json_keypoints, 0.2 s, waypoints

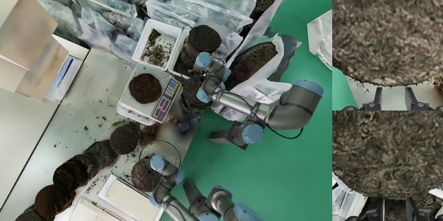R 486 -478 208, 2 -11 -99, 83 56 -5, 33. L 411 158 118, -3 9 -100, 97 -25 -5, 33. Camera 436 23 1415, 8 -15 -99, -86 -50 0
{"right": {"points": [483.7, -465.0, 327.7, 464.1, -492.7, 209.6, 507.6, -463.1, 207.2]}, "left": {"points": [414.2, 147.8, 237.7, 436.6, 151.8, 116.9, 385.5, 165.2, 119.5]}}

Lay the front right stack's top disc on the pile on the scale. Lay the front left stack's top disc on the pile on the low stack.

{"right": {"points": [473.3, -448.8, 326.0, 454.0, -476.4, 207.9, 497.3, -447.0, 205.5]}, "left": {"points": [417.9, 163.1, 238.3, 440.2, 167.1, 117.6, 389.2, 180.4, 120.1]}}
